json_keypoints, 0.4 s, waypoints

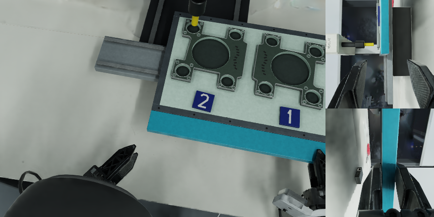R 276 -309 113, 98 18 -2, 2 0 100, 14. L 205 35 114, 86 -52 -1, -1 1 -100, 46. Camera 70 -55 682, 39 9 -92, 21 -98 0
{"right": {"points": [157.9, -331.1, 115.3, 275.5, -309.1, 95.7, 276.2, -309.1, 129.9]}, "left": {"points": [102.5, 96.8, 115.8, 204.8, 35.0, 81.2, 205.6, 34.6, 147.4]}}

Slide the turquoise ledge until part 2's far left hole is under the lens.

{"right": {"points": [157.7, -330.9, 115.0, 275.4, -309.6, 80.4, 276.1, -309.6, 146.9]}, "left": {"points": [108.3, 92.2, 115.7, 210.6, 30.4, 80.5, 211.5, 29.9, 146.8]}}
